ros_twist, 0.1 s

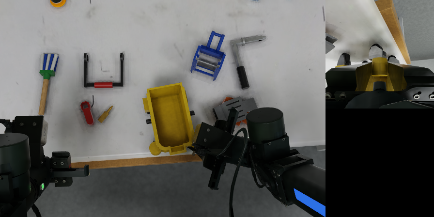R 355 -41 47, 26 72 -64, -94 34 0, 28. L 318 241 152, 42 0 -91, 0 100 0, 34. Camera 261 33 759, 24 -1 -97, -2 -100 0

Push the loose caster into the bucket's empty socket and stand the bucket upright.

right_twist: {linear: {x: 0.006, y: 0.000, z: 0.003}, angular: {x: 0.00, y: 0.00, z: 0.00}}
right_gripper: {position: 0.000}
left_twist: {linear: {x: 0.000, y: 0.000, z: 0.000}, angular: {x: 0.00, y: 0.00, z: 0.00}}
left_gripper: {position: 0.035}
